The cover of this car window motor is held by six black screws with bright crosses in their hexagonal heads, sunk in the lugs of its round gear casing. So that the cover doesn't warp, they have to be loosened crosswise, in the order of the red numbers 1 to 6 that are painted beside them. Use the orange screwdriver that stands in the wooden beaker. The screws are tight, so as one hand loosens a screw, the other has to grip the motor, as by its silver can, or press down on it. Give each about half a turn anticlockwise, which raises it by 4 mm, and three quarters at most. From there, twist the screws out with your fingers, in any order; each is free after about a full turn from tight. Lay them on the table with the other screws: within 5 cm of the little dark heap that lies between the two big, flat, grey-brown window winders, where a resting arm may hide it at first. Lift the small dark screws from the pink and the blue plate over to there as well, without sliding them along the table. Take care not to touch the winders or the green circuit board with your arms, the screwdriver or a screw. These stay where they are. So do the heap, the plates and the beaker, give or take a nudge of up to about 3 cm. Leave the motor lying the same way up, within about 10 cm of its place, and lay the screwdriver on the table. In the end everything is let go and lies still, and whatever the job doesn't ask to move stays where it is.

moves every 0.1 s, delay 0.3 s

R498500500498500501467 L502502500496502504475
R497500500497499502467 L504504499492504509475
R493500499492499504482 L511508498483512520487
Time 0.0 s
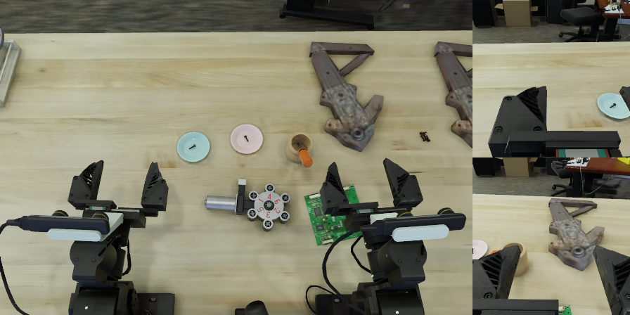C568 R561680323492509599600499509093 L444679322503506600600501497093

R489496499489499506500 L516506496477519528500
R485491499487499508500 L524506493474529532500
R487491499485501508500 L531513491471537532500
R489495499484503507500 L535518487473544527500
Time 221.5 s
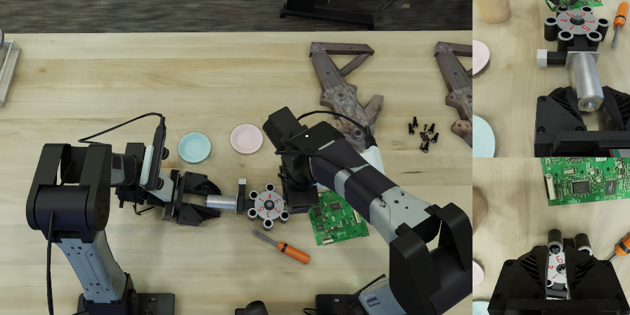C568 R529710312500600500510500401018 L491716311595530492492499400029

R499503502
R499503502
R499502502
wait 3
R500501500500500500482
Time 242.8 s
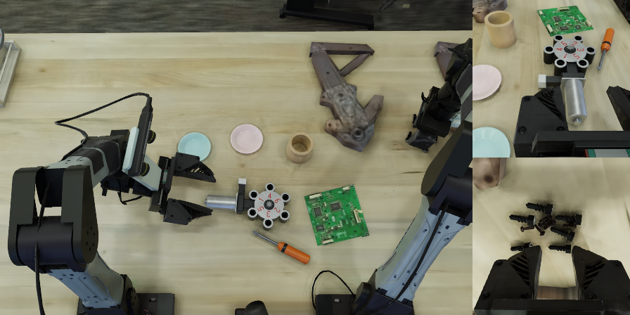C568 R607716355500600501459501409037 L487698311595530492492499400058

R504498520497478501500
R499496510497482501500
R496494500497486502500
R493494493496492502500
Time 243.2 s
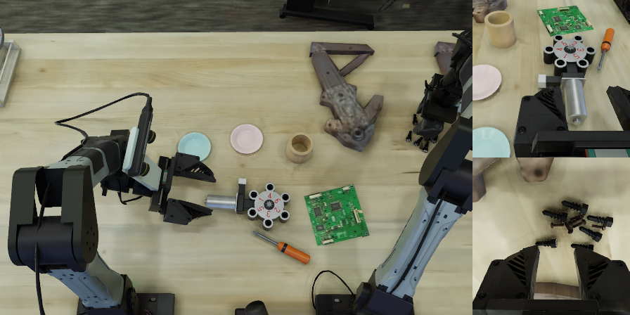C568 R611715363501600503472503404044 L487698311595530492492499400058

R494494495497495501500
R494496496498497501500
R495496496
R495496497
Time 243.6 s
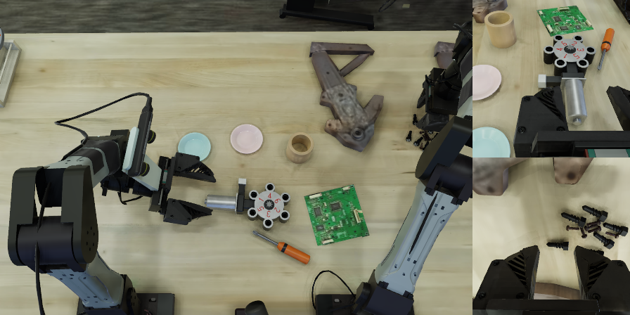C568 R612715366500600501483501401044 L487698311595530492492499400058

R495496498
R496496499
R497496499
R498496500
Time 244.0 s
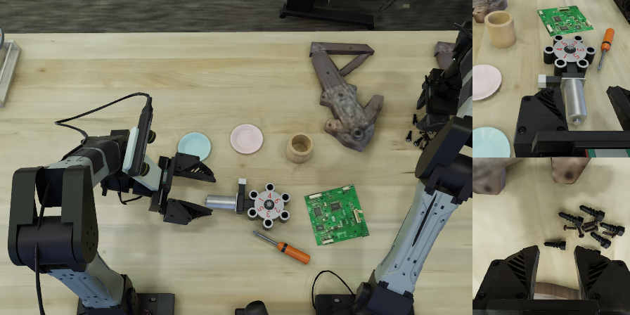C568 R612715365500600500484500401044 L487698311595530492492499400058

R498496501
R498496501
R499496501
R499497502
R499497501
R499497501
R499497501
R499497501
R499497501
R500497501
R500497501
R500497501
R500497501
R500497501
R500498501
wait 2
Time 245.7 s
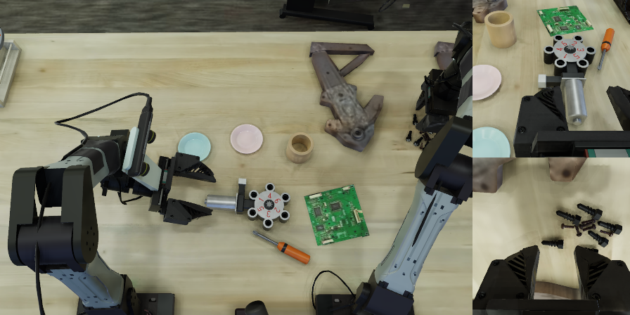C568 R611715364499600499485499401044 L487698311595530492492499400058

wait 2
R499503502500502500500
R499505503500505500500
R499508505500508500500
R498511507500511500500
R499514506500510500500
